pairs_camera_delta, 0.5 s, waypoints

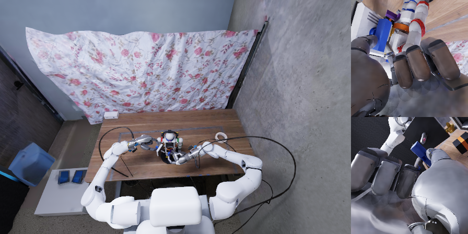R -45 287 1149, -89 -33 32, 46 -64 62, 13, tips -41 -144 233, -42 -168 237, -20 -140 138, -1 -142 133, 16 -149 128. L -139 235 1157, 64 67 38, 39 -70 59, 9, tips -79 152 209, -80 176 215, -43 152 124, -25 150 119, -8 162 111. Camera 1284, 1 -65 -76

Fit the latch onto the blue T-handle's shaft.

R: position x=-16 y=-11 z=-6 rotation rx=+2.6 ry=-1.2 rz=+1.7 grip=-13 thumb thumb_x=+0 thumb_y=+0 thumb_z=+0 | L: position x=+0 y=+0 z=+0 grip=-9 thumb thumb_x=+0 thumb_y=-1 thumb_z=+0 index index_x=+0 index_y=+0 index_z=+0 middle middle_x=+0 middle_y=+0 middle_z=+0
